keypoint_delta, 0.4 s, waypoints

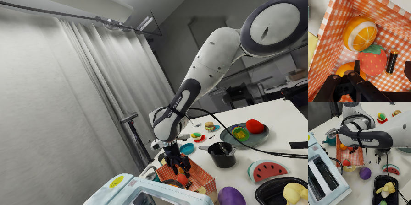R -47 412 576, -6 100 -5, 67 0 -75, 70. Camera 469, -3 6 100, 90 44 0

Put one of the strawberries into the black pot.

R494522505498499498495502507
